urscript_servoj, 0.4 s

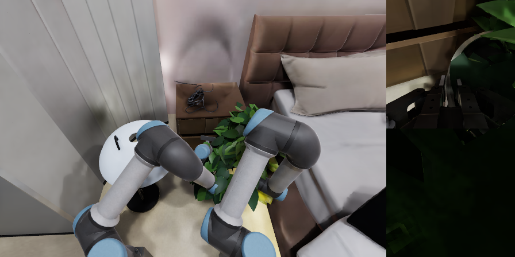R joints -215 -47 132 -209 -76 -10, 556 -403 190, 59 -11 -80, -32 -94 -11, 13. L joints -230 -36 102 -196 -73 -27, 634 -178 194, 63 -29 -72, -32 -94 10, 13. Camera -105 -23 1187, 68 -3 -73, -4 -100 0
servoj([-3.7556, -0.8204, 2.3017, -3.6514, -1.3235, -0.1720]) # right
rq_move(216) # right
servoj([-4.0100, -0.6326, 1.7750, -3.4273, -1.2758, -0.4737]) # left
rq_move(216) # left

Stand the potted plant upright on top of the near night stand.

servoj([-3.7553, -0.9475, 2.3220, -3.5461, -1.3226, -0.1719]) # right
rq_move(254) # right
servoj([-4.0133, -0.7189, 1.7984, -3.3596, -1.2724, -0.4728]) # left
rq_move(255) # left
